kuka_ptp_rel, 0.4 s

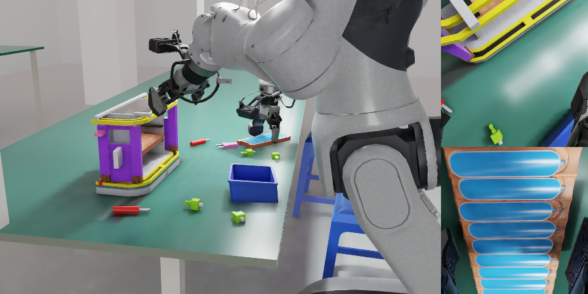R joints -78 -10 40 -105 -44 -16 41, 241 -387 12, 8 11 -99, 80 -59 1, 90. L joints 67 -38 -43 -131 46 23 -48, 368 103 216, 59 -41 -70, -57 -82 1, 102. Camera -28 1159 452, 25 -92 -29, -97 -26 0

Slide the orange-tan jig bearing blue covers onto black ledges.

R: PTP_REL {A1 0.00, A2 0.11, A3 0.07, A4 0.02, A5 0.06, A6 -0.11, A7 -0.18}
R: GRIP(35.7)
